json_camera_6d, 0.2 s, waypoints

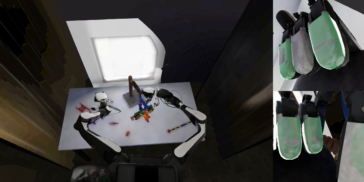R 40 87 1301, -85 51 -13, 49 68 -54, 13, tips 45 96 71, 49 57 76, 24 79 11, 36 79 -5, 51 78 -21. L -321 100 1423, -5 27 96, -38 -89 23, 42, tips 21 -110 69, 21 -40 72, 16 -78 7, 32 -76 -5, 50 -74 -17. Camera 1306, 0 -56 -83
{"right": {"position": [0.040, 0.087, 1.301], "rotation": [0.185, 0.525, 0.831, 0.491, 0.683, -0.541], "gripper": 0.013, "thumb": [0.045, 0.096, 0.071], "index": [0.049, 0.057, 0.076], "middle": [0.024, 0.079, 0.011], "ring": [0.036, 0.079, -0.005], "little": [0.051, 0.078, -0.021]}, "left": {"position": [-0.321, 0.100, 1.423], "rotation": [-0.922, 0.357, -0.147, -0.383, -0.894, 0.232], "gripper": 0.042, "thumb": [0.021, -0.110, 0.069], "index": [0.021, -0.040, 0.072], "middle": [0.016, -0.078, 0.007], "ring": [0.032, -0.076, -0.005], "little": [0.050, -0.074, -0.017]}}

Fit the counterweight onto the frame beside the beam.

{"right": {"position": [0.039, 0.083, 1.300], "rotation": [0.185, 0.525, 0.831, 0.491, 0.683, -0.541], "gripper": 0.000, "thumb": [0.045, 0.096, 0.071], "index": [0.049, 0.057, 0.076], "middle": [0.024, 0.079, 0.011], "ring": [0.036, 0.079, -0.005], "little": [0.051, 0.078, -0.021]}, "left": {"position": [-0.303, 0.083, 1.438], "rotation": [-0.922, 0.359, -0.148, -0.385, -0.893, 0.232], "gripper": 0.048, "thumb": [0.021, -0.110, 0.069], "index": [0.021, -0.040, 0.072], "middle": [0.016, -0.078, 0.007], "ring": [0.032, -0.076, -0.005], "little": [0.050, -0.074, -0.017]}}
